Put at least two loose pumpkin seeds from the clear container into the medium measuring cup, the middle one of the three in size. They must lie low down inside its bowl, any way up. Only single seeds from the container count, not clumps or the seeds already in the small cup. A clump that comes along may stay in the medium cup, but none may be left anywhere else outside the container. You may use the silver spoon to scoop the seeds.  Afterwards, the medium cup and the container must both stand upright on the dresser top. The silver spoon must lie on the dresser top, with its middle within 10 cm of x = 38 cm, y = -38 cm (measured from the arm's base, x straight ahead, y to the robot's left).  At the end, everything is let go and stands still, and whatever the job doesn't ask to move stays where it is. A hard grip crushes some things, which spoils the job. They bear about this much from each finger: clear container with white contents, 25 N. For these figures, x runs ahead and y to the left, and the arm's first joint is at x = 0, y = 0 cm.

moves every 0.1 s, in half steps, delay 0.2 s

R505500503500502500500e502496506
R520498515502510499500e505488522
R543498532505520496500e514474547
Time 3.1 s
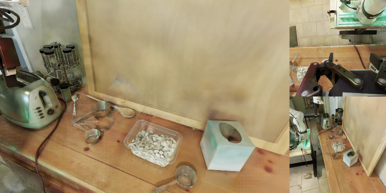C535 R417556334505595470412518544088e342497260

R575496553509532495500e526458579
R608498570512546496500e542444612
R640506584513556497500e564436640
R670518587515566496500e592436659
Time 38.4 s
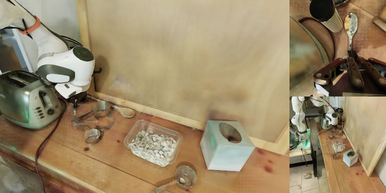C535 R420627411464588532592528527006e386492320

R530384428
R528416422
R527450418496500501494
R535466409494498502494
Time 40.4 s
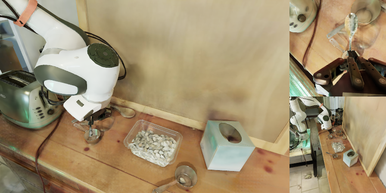C535 R454611363470589535594521526006e381487303

R545490434497496505494
R550494430497494505494
R557496420497494505494
R545494434497496505494
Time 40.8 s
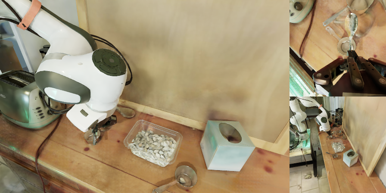C535 R461611354471589535594520526006e383487301

R545494431497496505494
R548494429497496505494
R554494420497496505494
R543492435498496507494
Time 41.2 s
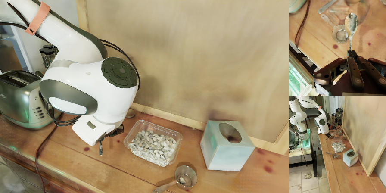C535 R468612345472589535595519527006e387488301

R545500431498496507494
R548506429497496505494
R554512420497496505494
R541506435495496507494
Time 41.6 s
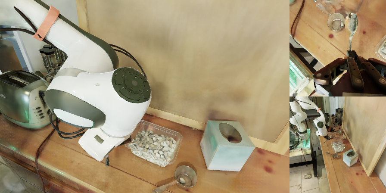C535 R474613336473589536595518526006e391490300

R527522453496496508494
R516534472496496508494
R508540481496496508494
R510540484497496505494
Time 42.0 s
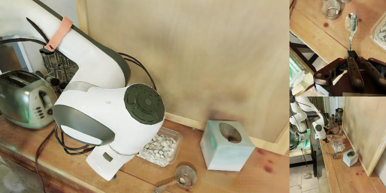C535 R479618329473589535595518527006e397492300

R516534485
R517526486
R517518489
R518514491
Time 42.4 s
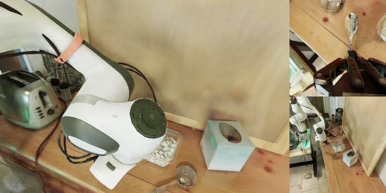C535 R478624328470589534594521528006e401494302

R517512492
R515510493
R515506493
R515504493
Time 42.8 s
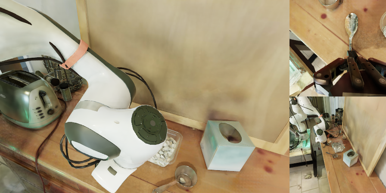C535 R479628327470590533594521528006e403495302

R513502494
R513498494
R513498494
R513498494
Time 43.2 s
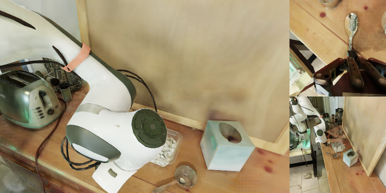C535 R479629327470589533594521528006e404495302

R513498494
R513498494
R513498494
R513498494
R508498497
R503498498
hold
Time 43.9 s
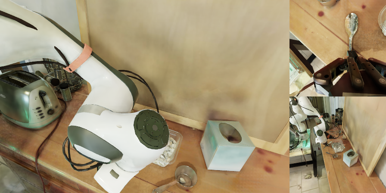C535 R481629326471590533594520528006e404496302

R496498501
R494498502
R493498501
R493498501
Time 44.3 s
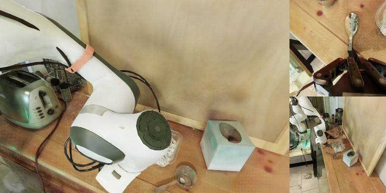C535 R481629326471590534594520528006e405496302

R496498501
hold
hold
hold
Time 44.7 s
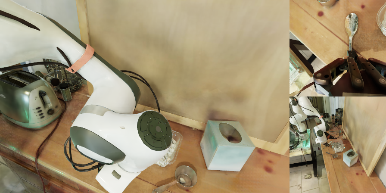C535 R481629327470589534594521528006e405496302

hold
R499498498500500500514
R499498498500500500514
R499498498500500500513
hold
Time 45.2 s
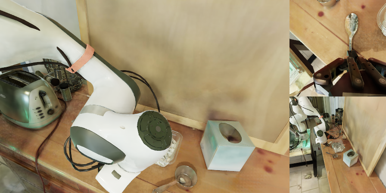C535 R480629327470589534594521528016e405496302

hold
hold
hold
hold
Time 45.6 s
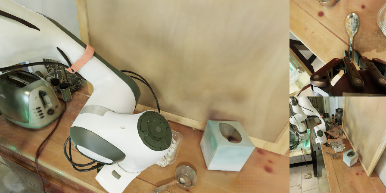C535 R480629327470589534594521528020e405496302

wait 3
R513462487
R526426475
R555402472497500492500
R574390475493502488500
R589398486490502480500
R596408496488500479500
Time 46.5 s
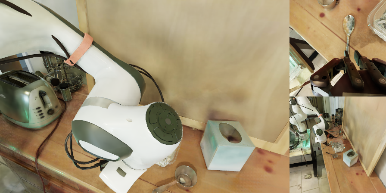C535 R487618323472590534594518529020e403495301

R601418502487500477500
R605424507485500478500
R607426510485500478540
R610428513485500478540
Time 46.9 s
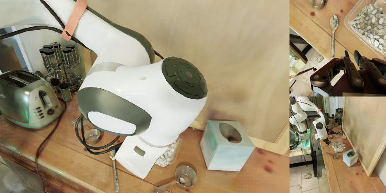C535 R501603322484594529595508529020e401494300

R581456510489500486540
R553484509492502493540
R528508506494502499540
R517516505496502501538
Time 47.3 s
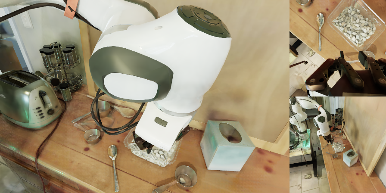C535 R513592323493597525596499529050e402494301

R514516504496502501529
R512510506496502501520
R512508506497500500510
R508504504
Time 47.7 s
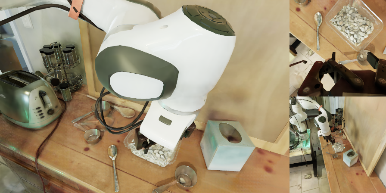C535 R514593323493597524596500529086e403495302

R506502501
hold
hold
hold
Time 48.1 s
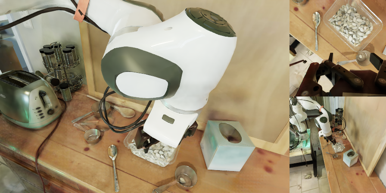C535 R515594324493597523596500529088e404496302

hold
hold
hold
hold
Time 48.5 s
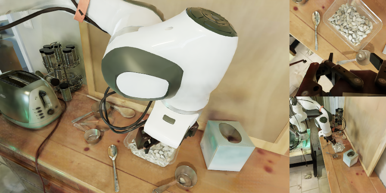C535 R515594323493597523596500529088e404496302

hold
hold
hold
hold
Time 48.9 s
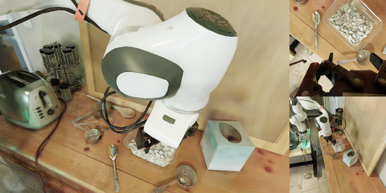C535 R515594324493597523596500529088e404496302

hold
hold
hold
hold
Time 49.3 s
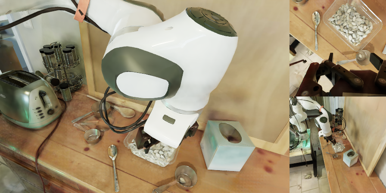C535 R515594324493597523596500529088e404496302

hold
hold
hold
hold
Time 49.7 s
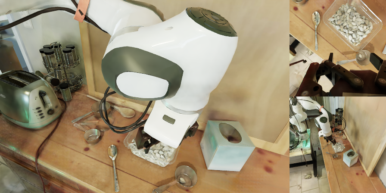C535 R515594324493597523596500529088e404496302

done
